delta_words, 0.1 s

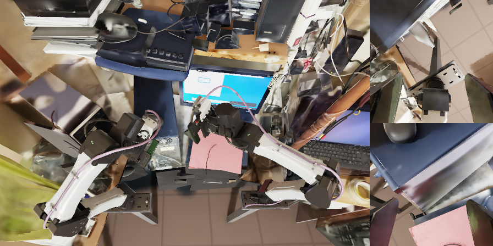R 19 711 414, -78 37 50, 54 1 84, 86. L -176 723 300, 26 87 42, 82 4 -58, 78. Camera 1002, -1 86 51, 100 1 0

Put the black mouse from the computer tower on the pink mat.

R left 41 up 12 away 3 tipaway 2 ccw 5 tipleft 2 open 1 L left 41 tipaway 1 ccw 5 tipright 2 open 5
